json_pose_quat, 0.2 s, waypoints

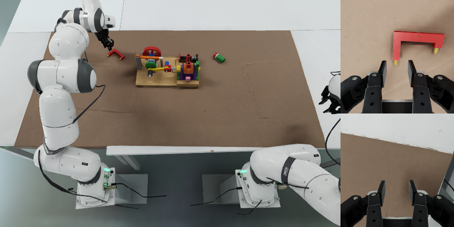R 268 -707 143, 0 -1 -100, -99 -17 0, 42. L 717 402 69, 0 2 -100, -62 -78 -2, 36. Camera -179 1 1049, 42 2 -91, 0 -100 -2
{"right": {"position": [0.268, -0.707, 0.143], "rotation": [0.003, 0.764, -0.645, 0.004], "gripper": 0.042}, "left": {"position": [0.717, 0.402, 0.069], "rotation": [0.012, -0.944, 0.331, 0.004], "gripper": 0.036}}

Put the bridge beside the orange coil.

{"left": {"position": [0.724, 0.397, 0.061], "rotation": [0.000, -0.949, 0.315, 0.002]}}
